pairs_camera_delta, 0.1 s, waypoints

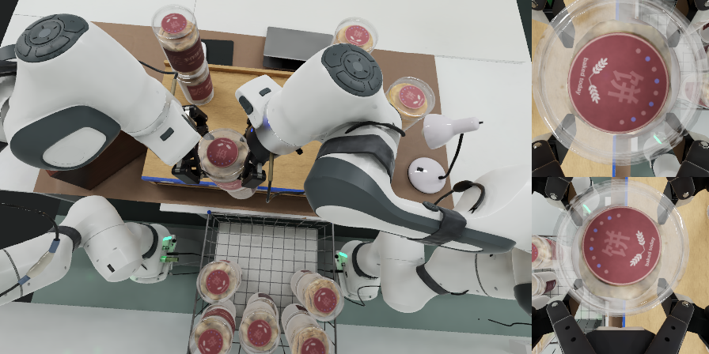R -52 -39 574, -43 23 87, 6 -96 28, 86. L -128 -44 573, 25 28 93, -6 96 -27, 85. Camera 970, 4 -27 -96

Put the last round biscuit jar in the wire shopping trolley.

R: position x=+20 y=+26 z=-17 rotation rx=+0.9 ry=-4.2 rz=+2.5 grip=-10 | L: position x=+50 y=+27 z=-16 rotation rx=+0.0 ry=+3.4 rz=+0.1 grip=-9
